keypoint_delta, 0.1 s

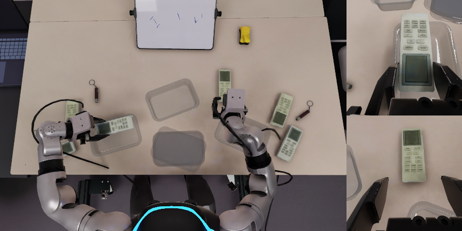R 163 781 213, 3 68 73, 100 0 -4, 69. L -239 774 122, 71 68 17, 25 -2 -97, 43. Camera 846, -2 98 21, 100 2 0

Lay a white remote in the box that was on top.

R500500500496500500505500500 L496498498491499547512497463
